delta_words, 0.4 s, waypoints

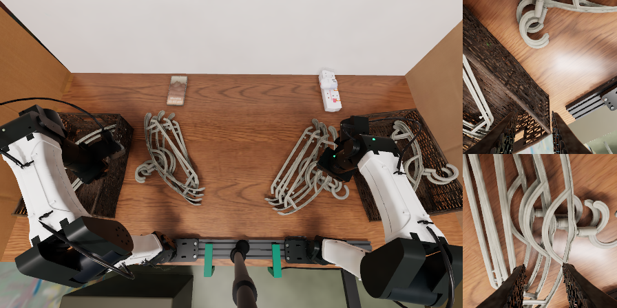R 311 666 196, 1 100 9, 82 4 -57, 31. L -376 575 165, 0 100 -1, 76 0 -65, 31. Camera 791, -1 93 36, 100 1 0

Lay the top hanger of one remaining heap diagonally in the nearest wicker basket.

R right 2 down 75 away 3 tipnear 1 cw 1 open 1 L right 0 open 1
